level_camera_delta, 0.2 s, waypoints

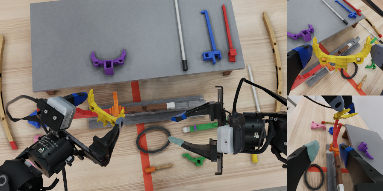R 58 630 103, -99 14 4, -1 -35 94, 33. L -77 615 143, 63 35 70, 78 -25 -57, 88. Camera 824, 0 97 26, 100 0 0

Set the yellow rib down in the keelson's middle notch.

R492486489510486504499 L518490479513511492488
